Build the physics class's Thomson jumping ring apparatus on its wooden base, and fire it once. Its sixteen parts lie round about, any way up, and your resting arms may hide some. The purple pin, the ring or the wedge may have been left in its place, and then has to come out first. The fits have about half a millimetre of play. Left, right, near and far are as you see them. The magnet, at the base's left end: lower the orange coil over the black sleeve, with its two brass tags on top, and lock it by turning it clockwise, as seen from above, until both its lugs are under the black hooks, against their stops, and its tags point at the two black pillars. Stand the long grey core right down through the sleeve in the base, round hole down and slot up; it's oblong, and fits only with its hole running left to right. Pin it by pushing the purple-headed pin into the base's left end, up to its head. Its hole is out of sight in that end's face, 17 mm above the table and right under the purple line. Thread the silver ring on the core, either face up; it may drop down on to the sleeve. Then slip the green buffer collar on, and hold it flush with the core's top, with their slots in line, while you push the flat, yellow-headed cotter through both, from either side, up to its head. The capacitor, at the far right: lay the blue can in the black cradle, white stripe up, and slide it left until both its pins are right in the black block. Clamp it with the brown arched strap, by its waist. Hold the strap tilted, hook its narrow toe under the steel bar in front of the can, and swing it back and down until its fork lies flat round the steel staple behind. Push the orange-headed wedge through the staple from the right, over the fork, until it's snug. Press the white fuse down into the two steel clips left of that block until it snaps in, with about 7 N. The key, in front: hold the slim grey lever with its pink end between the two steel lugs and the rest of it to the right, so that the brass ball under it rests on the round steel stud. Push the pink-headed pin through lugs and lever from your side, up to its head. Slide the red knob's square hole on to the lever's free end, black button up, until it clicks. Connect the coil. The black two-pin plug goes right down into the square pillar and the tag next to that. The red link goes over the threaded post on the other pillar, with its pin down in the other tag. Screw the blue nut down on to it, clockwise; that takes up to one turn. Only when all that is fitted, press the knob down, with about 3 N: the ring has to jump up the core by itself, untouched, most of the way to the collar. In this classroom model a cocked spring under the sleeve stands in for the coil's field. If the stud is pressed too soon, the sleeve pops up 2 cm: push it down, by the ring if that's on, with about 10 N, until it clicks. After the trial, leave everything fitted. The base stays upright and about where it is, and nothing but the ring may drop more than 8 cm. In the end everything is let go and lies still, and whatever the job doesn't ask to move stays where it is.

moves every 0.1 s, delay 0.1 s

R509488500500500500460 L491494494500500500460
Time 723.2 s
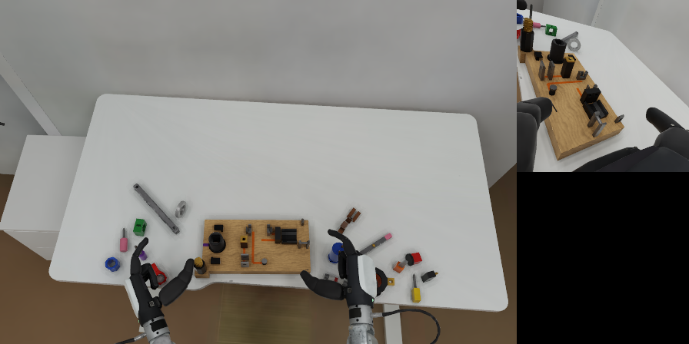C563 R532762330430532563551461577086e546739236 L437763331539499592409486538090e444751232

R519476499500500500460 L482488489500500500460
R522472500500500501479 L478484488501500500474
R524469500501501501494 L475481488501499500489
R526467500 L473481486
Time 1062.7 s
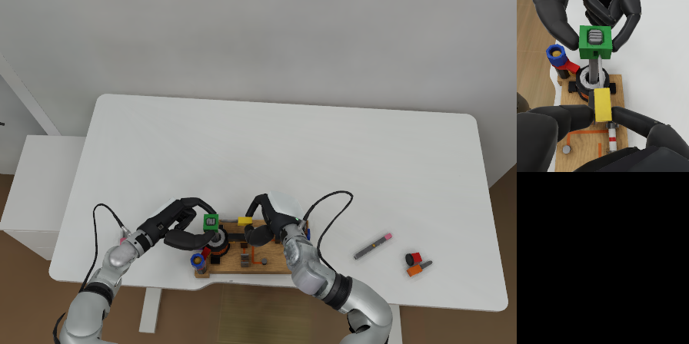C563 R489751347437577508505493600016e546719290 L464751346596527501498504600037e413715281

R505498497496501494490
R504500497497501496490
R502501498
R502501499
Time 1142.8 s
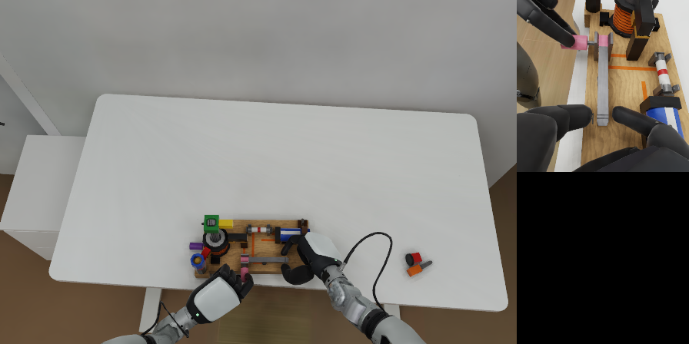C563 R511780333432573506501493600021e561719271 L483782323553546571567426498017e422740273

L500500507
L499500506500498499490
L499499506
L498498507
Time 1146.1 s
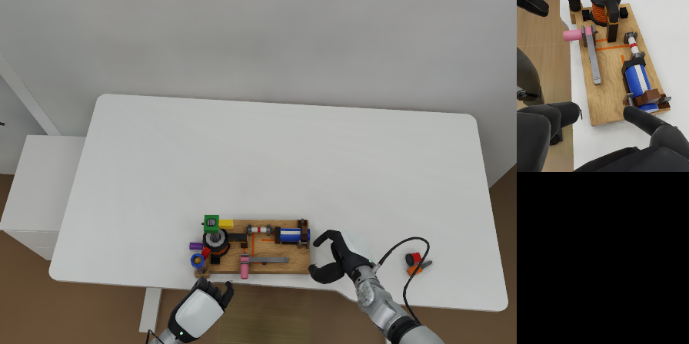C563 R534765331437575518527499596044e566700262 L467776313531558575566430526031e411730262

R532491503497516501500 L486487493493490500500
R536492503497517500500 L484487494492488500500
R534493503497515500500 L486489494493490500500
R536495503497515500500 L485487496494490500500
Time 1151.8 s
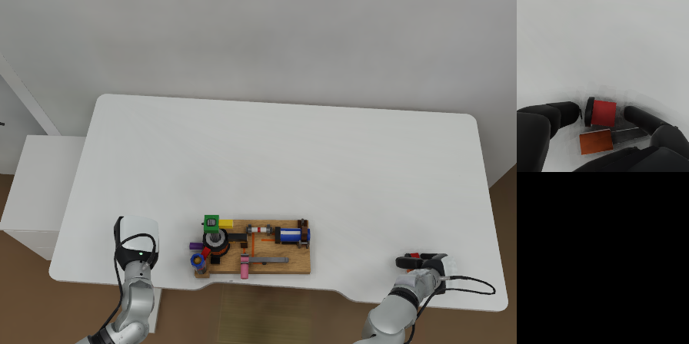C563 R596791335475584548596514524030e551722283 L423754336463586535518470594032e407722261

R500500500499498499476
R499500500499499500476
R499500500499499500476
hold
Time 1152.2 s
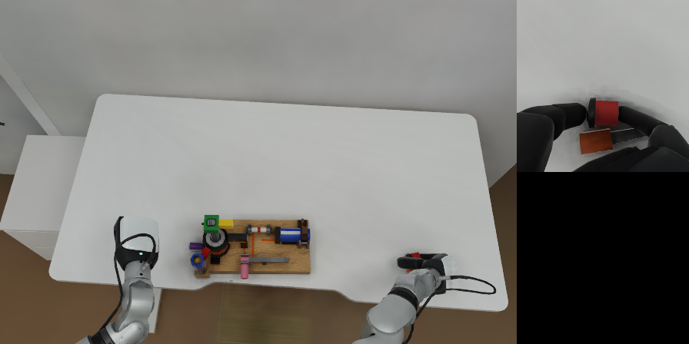C563 R596791335475585547596514525030e551722283 L423754336463586535518470594032e407722261

hold
R500498500
R500495501
R499490501
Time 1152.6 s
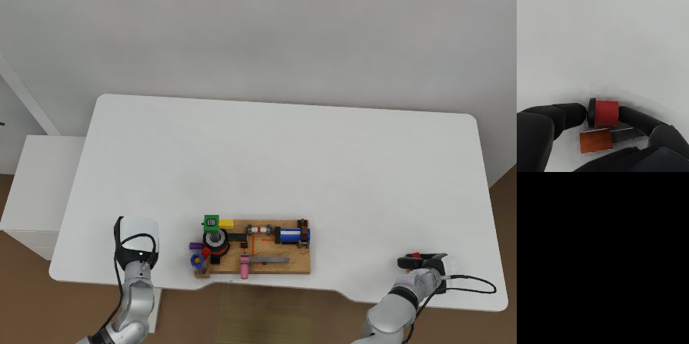C563 R597789335475585546596514526030e553721282 L423754336463586535518470594032e407722261

R498486501e520485485
R494487501
R492487502
R495491502
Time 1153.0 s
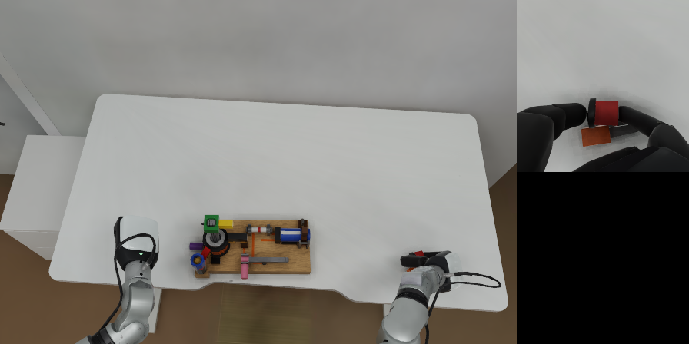C563 R597785335476586545596513526030e557717279 L423754336463586535518470594032e407722261

R497496501
hold
R499499502
R500498501
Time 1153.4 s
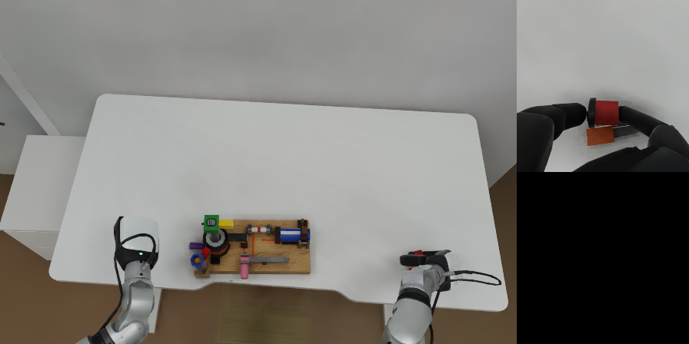C563 R596784335475586545595514526030e558716278 L423754336463586535518470594032e407722261

R500498501
hold
hold
hold
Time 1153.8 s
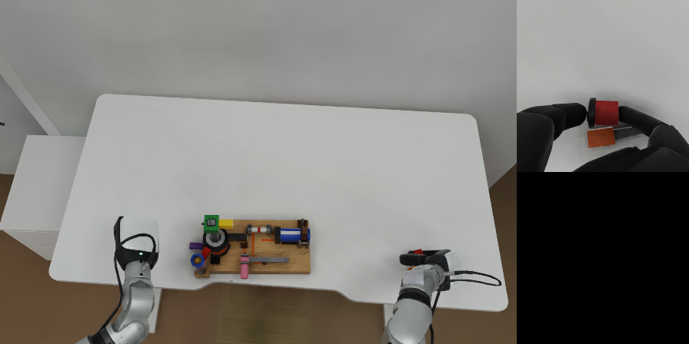C563 R596784335475585546596514526030e559715277 L423754336463586535518470594032e407722261

hold
R491495500505494502490
R482489500510488504490
R471485504515484506490
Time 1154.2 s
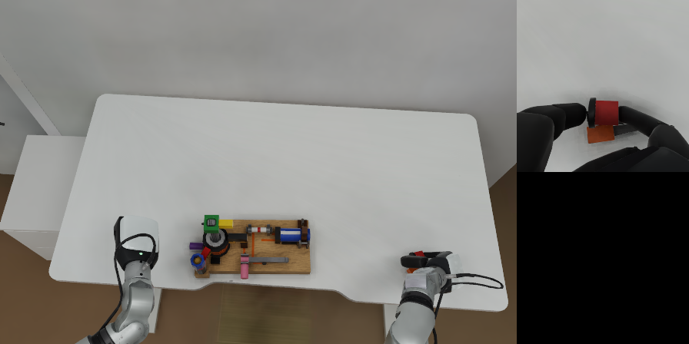C563 R596783332473584547594514530030e561714273 L423754336463586535518470594032e407722261

R464482511517482508490
R465480513518483509490
R468478512518483508490
R470477510518484508490
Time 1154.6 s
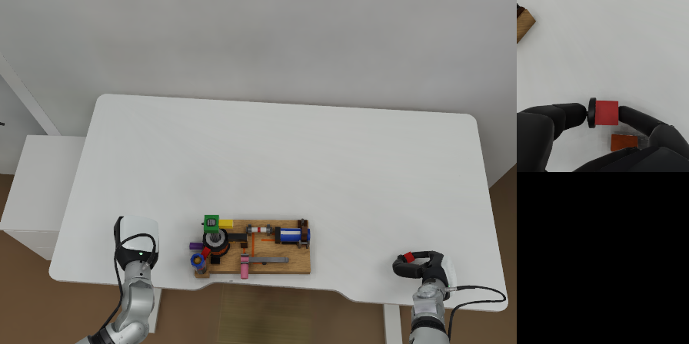C563 R586780332456573553585515550030e565712264 L423754336463586535518470594032e407722261

R471476509518484508490
R473476508518484508490
R475475507518484507490
R476476506518484506490
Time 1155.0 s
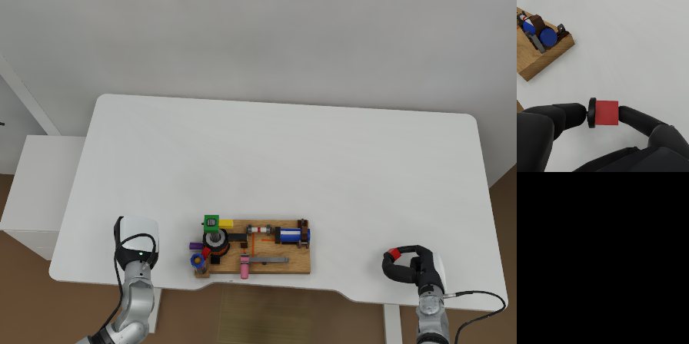C563 R576774333438556555571511570030e565715259 L423754336463586535518470594032e407722261

R477477505518484506490
R478477503517485506490
R481477501517486505490
R489482501512491503490
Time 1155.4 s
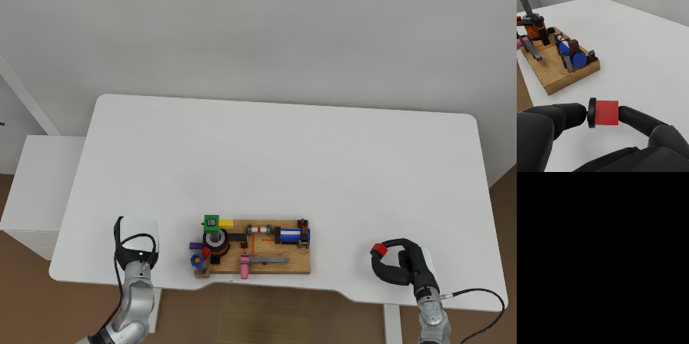C563 R568770333424542550556502583030e564720259 L423754336463586535518470594032e407722261

R497488502507496502490
R501490503504500501490
R501492504503501501490
R500492504503501501490
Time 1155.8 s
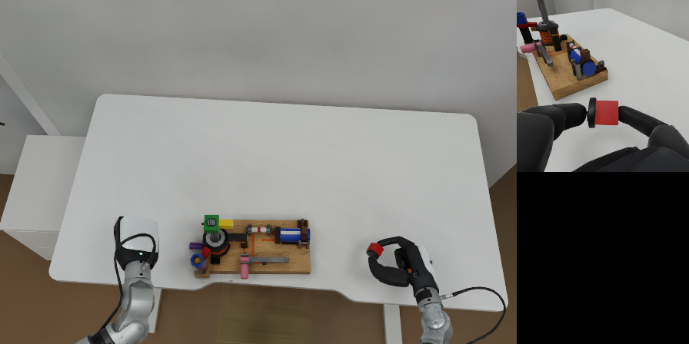C563 R568769333424541550555500584030e563722260 L423754336463586535518470594032e407722261

R502494503503501501490
R501495503
R501496502
R501497501
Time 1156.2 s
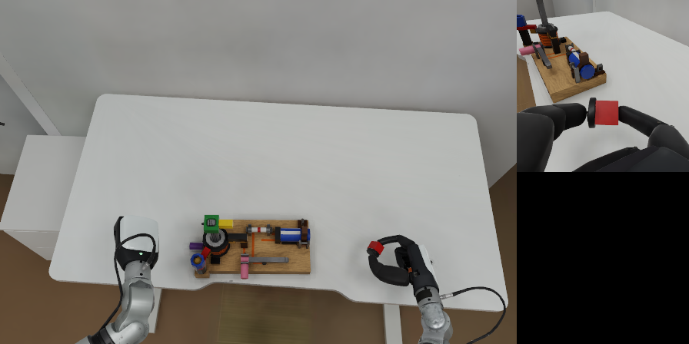C563 R567767334423539551555499584030e563722260 L423754336463586535518470594032e407722261

hold
hold
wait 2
R495506505494501496490
R490512510489503492490
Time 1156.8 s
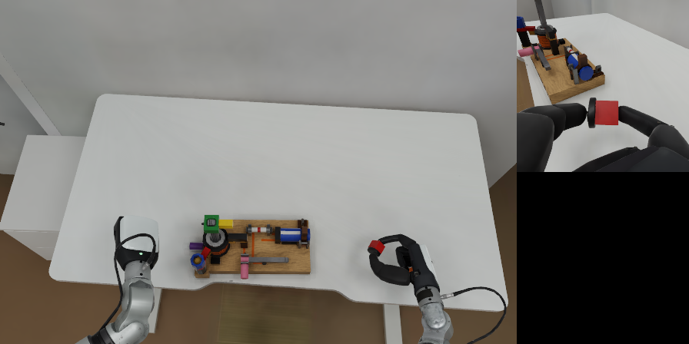C563 R568766335425540552556498583030e563720260 L423754336463586535518470594032e407722261

R486521511483503489490
R483527509481504490490
R487527508481505488490
R491527507481505487490
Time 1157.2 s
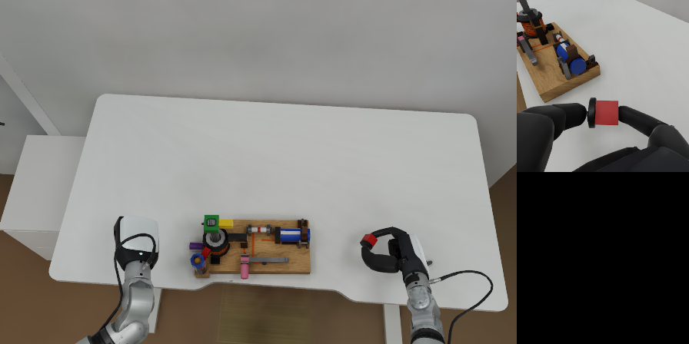C563 R563771341434559546561507579030e565713264 L423754336463586535518470594032e407722261

R494526506481505486490
R496526506482505485490
R496525506482505485490
R499524505483505485490
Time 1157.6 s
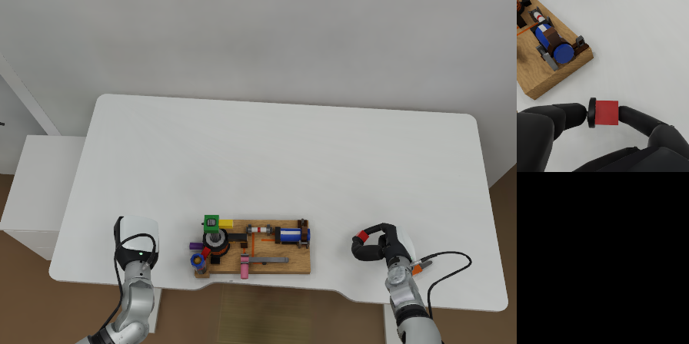C563 R559778345445575536567514573030e562712271 L423754336463586535518470594032e407722261

R501517502487504488490
R506515500491503491490
R509513500495502492490
R506511502497500493490
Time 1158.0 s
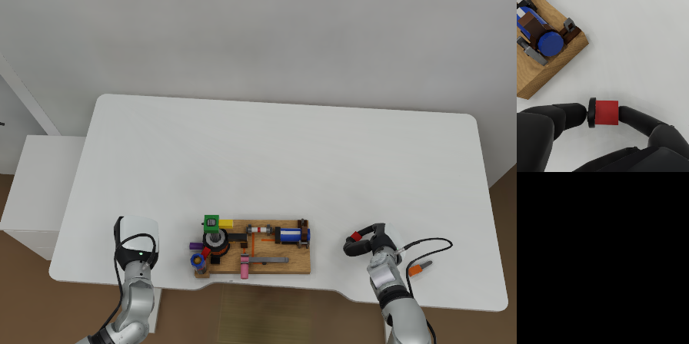C563 R558783346451582530570517569030e560714277 L423754336463586535518470594032e407722261

R504508503498499494490
R504507503499499495490
R504507502499499496490
R504507502500499496490
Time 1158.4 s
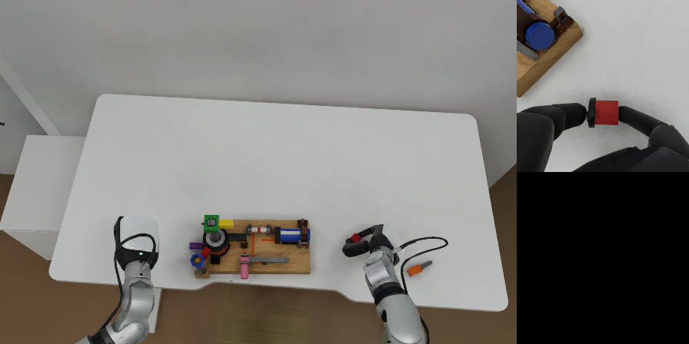C563 R558786346453583528571517568030e558715279 L423754336463586535518470594033e407722261

R503506502500498496490
R502503502500498496490
R503502501500498496490
R502501500500498497490
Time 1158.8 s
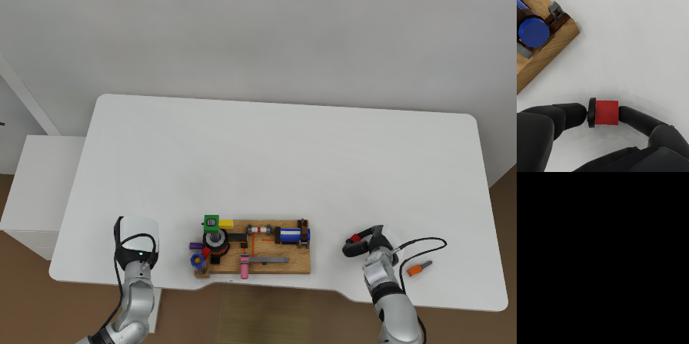C563 R558787346453584528571517568030e557716279 L423754336463586535518470594033e407722261

R502500501500498497490
R502500501500498497490
R502500501500498496490
R501500501500498497490
